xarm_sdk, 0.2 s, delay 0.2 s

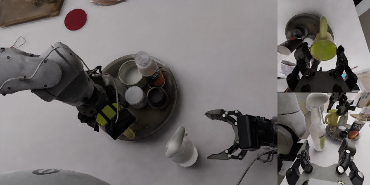R 246 -190 129, -7 100 -5, 100 7 0, 99. L 290 60 152, -12 -13 -98, -74 67 1, 86. Camera 130 -225 859, 29 27 -92, 8 -96 -26
right.set_servo_cartesian([245.9, -190.2, 129.1, 176.8, -87.2, 97.2])
right.set_gripper_position(699)
left.set_servo_cartesian([289.5, 59.7, 151.8, 179.7, -10.0, -131.9])
left.set_gripper_position(608)

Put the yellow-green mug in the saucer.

right.set_servo_cartesian([230.8, -192.7, 130.0, 175.3, -87.2, 98.6])
right.set_gripper_position(706)
left.set_servo_cartesian([292.0, 57.8, 154.2, 180.0, -10.0, -132.0])
left.set_gripper_position(464)
